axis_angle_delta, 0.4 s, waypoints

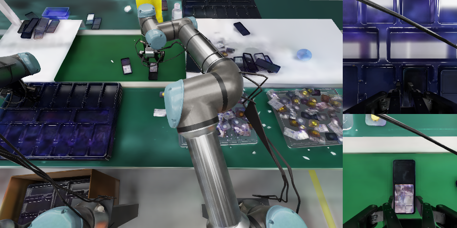R 772 99 22, -1 0 -100, 1 100 0, 50. L 527 682 40, 0 0 -100, 1 100 0, 17. Camera 75 2 741, 46 -1 -89, 0 -100 1

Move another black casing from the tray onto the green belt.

right position: -0.1 0.0 -0.1; gripper: 1.9
left position: 0.0 0.0 0.0; rotation: 0.88 0.47 0.02 0.1; gripper: 0.0
